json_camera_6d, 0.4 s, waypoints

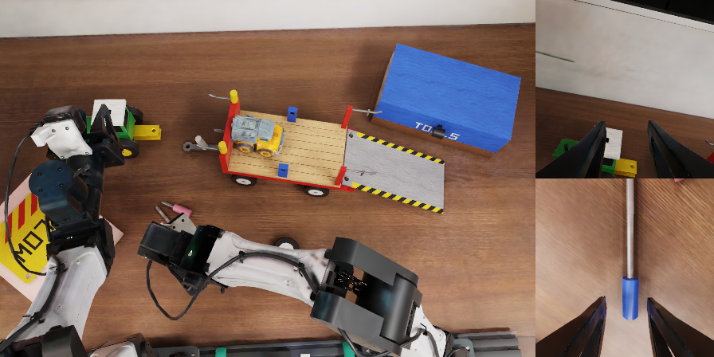R -125 168 862, -16 22 96, 76 -60 26, 39. L -293 -108 746, -7 -90 43, 98 -15 -15, 39. Camera 898, 0 -36 -93
{"right": {"position": [-0.125, 0.168, 0.862], "rotation": [-0.636, -0.768, 0.075, 0.755, -0.601, 0.261], "gripper": 0.039}, "left": {"position": [-0.293, -0.108, 0.746], "rotation": [-0.201, -0.415, -0.887, 0.977, -0.147, -0.153], "gripper": 0.039}}

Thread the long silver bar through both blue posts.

{"right": {"position": [-0.121, 0.175, 0.879], "rotation": [-0.652, -0.750, 0.112, 0.750, -0.615, 0.243], "gripper": 0.000}, "left": {"position": [-0.293, -0.108, 0.746], "rotation": [-0.200, -0.413, -0.888, 0.977, -0.146, -0.152], "gripper": 0.040}}
